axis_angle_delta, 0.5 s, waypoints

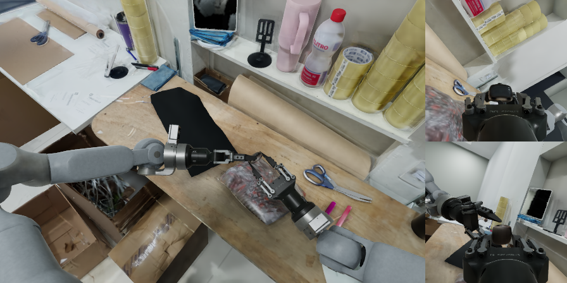R 481 0 187, 62 78 4, 73 -60 32, 41. L 482 13 188, 26 -97 0, -48 -13 87, 67. Camera 98 15 805, 54 16 -82, 28 -96 0

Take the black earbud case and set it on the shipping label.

right position: -0.5 -0.9 0.0; rotation: -0.71 -0.70 -0.10 0.3; gripper: 0.0
left position: -0.3 1.2 0.0; rotation: -0.06 -0.20 0.98 0.1; gripper: 7.5
